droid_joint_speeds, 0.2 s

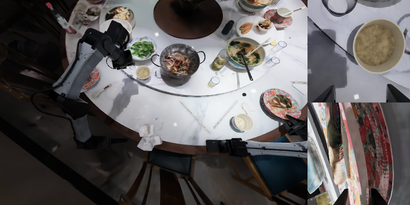R joints -86 126 83 -46 -61 6, 172 -785 50, 87 6 -49, -49 8 -87, 20. L joints -29 125 135 -80 0 -41, 425 166 209, 29 -17 -94, 18 -96 22, 45. Camera 42 1 718, 31 3 -95, 2 -100 -3

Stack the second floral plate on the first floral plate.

[-0.18, -0.27, 0.30, -0.89, 0.11, -0.38, 0.80, 0.00, 0.00, 0.00, 0.00, 0.00, 0.00, 0.53]
